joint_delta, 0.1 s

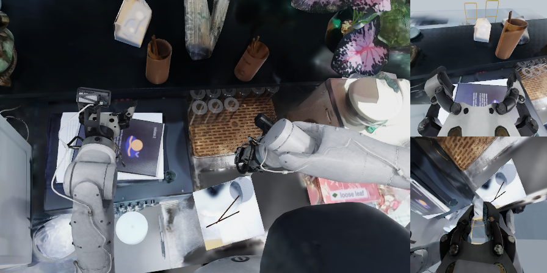R joints 48 -55 -43 -114 126 53 -12, 375 -116 225, 12 15 -98, -56 -80 -19, 19. L joints 72 -84 -92 -116 76 -5 -52, 561 236 295, 95 -16 -27, -16 -99 2, 120. Camera 163 188 1072, 33 -23 -92, -13 -97 20

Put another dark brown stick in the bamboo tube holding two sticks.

R481524422485516468519501
